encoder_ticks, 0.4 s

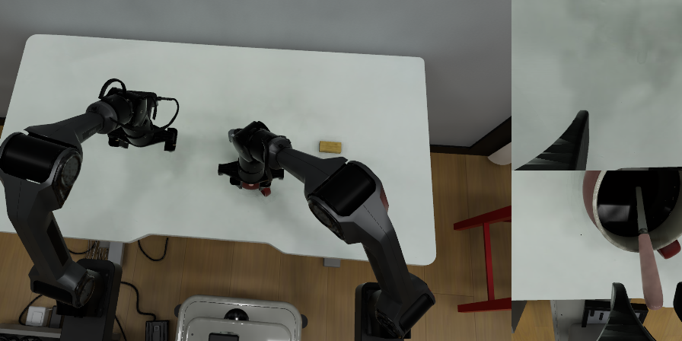R joints 43 131 -83 4 53 43, 261 -15 123, -12 0 -99, -1 -100 0, 41. L joints -13 116 -63 5 40 -17, 336 234 140, 4 0 -100, -1 -100 0, 99. Camera -26 -32 1151, 30 1 -95, 7 -100 1
2539,3543,1109,2093,2652,2532,41,1903,3370,1337,2100,2507,1859,99

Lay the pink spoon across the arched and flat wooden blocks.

2539,3542,1113,2092,2643,2526,40,1903,3370,1337,2100,2507,1859,100
